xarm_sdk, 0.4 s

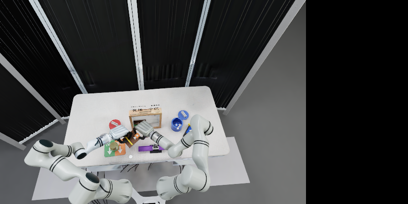R 333 41 164, -22 57 -79, 73 63 25, 25, tips -16 97 109, -32 119 134, -29 87 77, -41 86 60, -60 81 54. L 305 103 162, -41 -53 -74, 64 -75 18, 7, tips 14 97 103, 40 106 133, 36 84 80, 49 85 63, 64 81 53. Camera -121 -46 1233, 55 -2 -83, -6 -100 -1
right.set_servo_cartesian([332.8, 40.5, 164.3, 162.2, -33.6, 140.8])
right.set_gripper_position(205)
right.move_thumb(-15.8, 96.9, 109.2)
right.move_index(-32.3, 119.5, 133.7)
right.move_middle(-28.6, 86.8, 77.4)
right.move_ring(-40.9, 85.9, 60.0)
right.move_little(-59.8, 80.7, 54.4)
left.set_servo_cartesian([304.8, 102.7, 161.5, 166.7, 40.1, 32.1])
left.set_gripper_position(57)
left.move_thumb(13.6, 97.4, 103.5)
left.move_index(39.8, 106.2, 133.4)
left.move_middle(35.5, 84.2, 80.4)
left.move_ring(48.5, 85.3, 63.3)
left.move_little(64.3, 81.2, 53.4)

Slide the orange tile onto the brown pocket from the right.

right.set_servo_cartesian([325.7, 49.2, 163.6, 162.2, -33.7, 140.9])
right.set_gripper_position(0)
right.move_thumb(-15.8, 96.8, 109.4)
right.move_index(-32.2, 119.2, 133.6)
right.move_little(-59.9, 80.7, 54.5)
left.set_servo_cartesian([304.9, 102.7, 161.5, 166.5, 40.1, 32.0])
left.set_gripper_position(0)
left.move_thumb(13.8, 97.3, 103.9)
left.move_index(39.7, 105.8, 133.2)
left.move_little(64.2, 81.2, 53.3)
